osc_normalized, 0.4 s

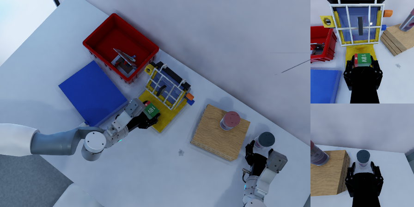R 707 -357 59, 85 17 -50, 19 -98 0, 61. L 588 29 66, 84 -17 -52, -20 -98 0, 57. Camera 383 -143 1030, 23 17 -96, 60 -80 0

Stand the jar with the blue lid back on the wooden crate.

[0.104, 0.016, -0.051, 0.000, 0.000, 0.000, -0.71, 0.003, 0.002, 0.063, -0.061, -0.072, 0.043, 0.52]
